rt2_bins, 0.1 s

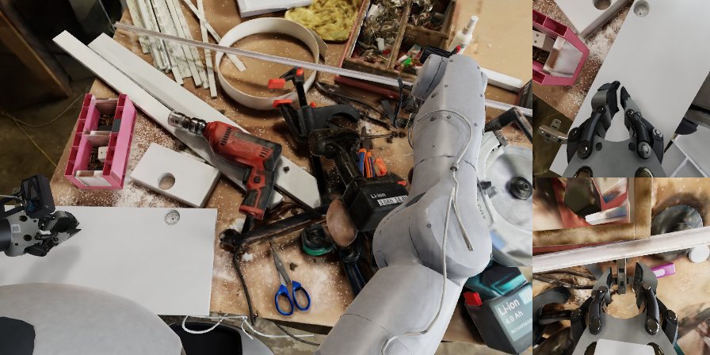R 626 -518 29, 41 -14 -90, -32 -95 0, 37. L 261 191 62, 35 -57 -74, -85 -53 0, 0. Camera 102 -209 746, 41 4 -91, 9 -100 0

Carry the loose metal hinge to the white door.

0 128 129 128 128 128 128 255 128 128 128 128 128 128 255
